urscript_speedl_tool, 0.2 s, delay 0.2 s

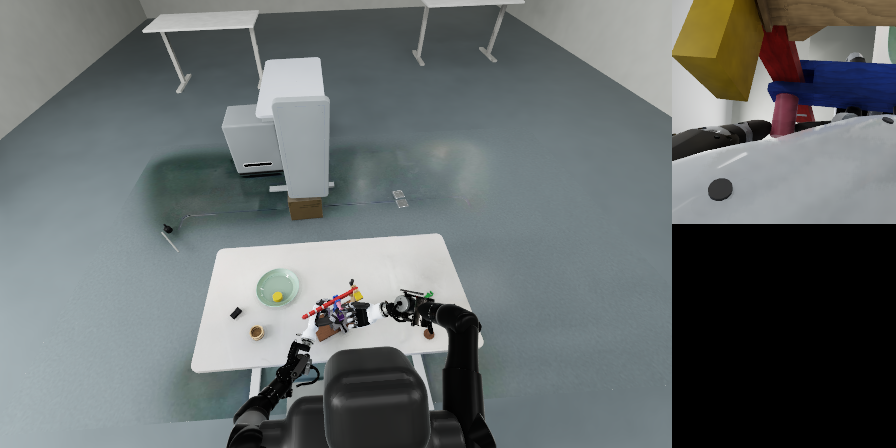R -4 1043 471, -93 -20 29, -19 98 7, 15, tips -26 120 184, -32 161 205, -38 125 157, -59 130 148, -79 136 140. L -25 1091 499, 89 -28 36, -35 7 93, 26, tips 10 117 196, 12 177 203, 23 127 151, 45 133 146, 66 138 140. Camera 1238, -2 76 65, 100 2 0

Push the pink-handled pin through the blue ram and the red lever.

speedl(in_tool([0.003, 0.002, 0.006, 0.00, 0.00, 0.00]), a=5) # right
rq_move(255) # right
set_thumb([0.000, 0.000, 0.000]) # right
set_index([0.000, 0.000, 0.000]) # right
set_middle([0.000, 0.000, 0.000]) # right
set_ring([0.000, 0.000, 0.000]) # right
set_little([0.000, 0.000, 0.000]) # right
speedl(in_tool([0.000, 0.000, 0.000, 0.00, 0.00, 0.00]), a=5) # left
rq_move(255) # left
set_thumb([0.000, 0.000, 0.000]) # left
set_index([0.000, 0.000, 0.000]) # left
set_middle([0.000, 0.000, 0.000]) # left
set_ring([0.000, 0.000, 0.000]) # left
set_little([0.000, 0.000, 0.000]) # left
